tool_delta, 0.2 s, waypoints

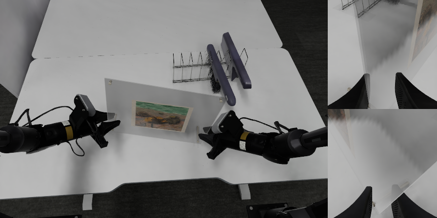R 138 630 263, -66 61 44, 62 12 77, 21. L -162 586 293, 73 49 48, 57 -3 -82, 28. Camera 701, 0 87 49, 100 0 0

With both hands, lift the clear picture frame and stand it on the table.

R529491498504509497496 L496514503496503495494
